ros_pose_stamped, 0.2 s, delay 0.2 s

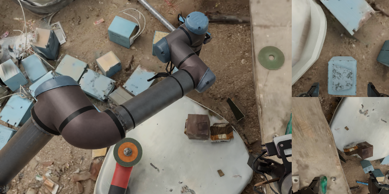R 376 -361 414, 47 4 -88, -1 100 4, 87. L 770 -83 39, 1 -2 -100, 87 49 0, 87. Camera 153 -95 1208, 35 11 -93, 29 -96 0
right_pose: {position: {x: 0.3762, y: -0.3612, z: 0.4145}, orientation: {x: -0.001, y: 0.970, z: 0.019, w: 0.241}}
right_gripper: {position: 0.0869}
left_pose: {position: {x: 0.7699, y: -0.0827, z: 0.0394}, orientation: {x: 0.504, y: 0.864, z: -0.004, w: 0.008}}
left_gripper: {position: 0.0869}

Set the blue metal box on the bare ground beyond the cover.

right_gripper: {position: 0.0876}
left_pose: {position: {x: 0.7688, y: -0.0821, z: 0.0541}, orientation: {x: 0.504, y: 0.864, z: -0.004, w: 0.006}}
left_gripper: {position: 0.0876}
